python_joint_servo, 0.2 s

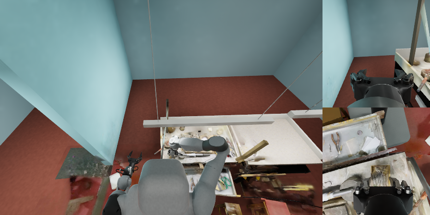R joints 35 53 -96 101 -6 8 -59, 414 -127 39, 0 0 -100, 25 97 0, 59. L joints 98 -73 -35 -129 -12 18 2, 419 216 165, 95 -15 -26, -16 -99 1, 89. Camera -40 -42 1300, 66 1 -75, -1 -100 -3
right.servo_j([0.602, 0.931, -1.674, 1.767, -0.113, 0.133, -1.024])
right.gripper.move(0.059)
left.servo_j([1.706, -1.280, -0.609, -2.254, -0.218, 0.306, 0.042])
left.gripper.move(0.089)

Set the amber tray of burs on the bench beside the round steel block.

right.servo_j([0.576, 0.946, -1.682, 1.741, -0.131, 0.128, -1.004])
right.gripper.move(0.018)
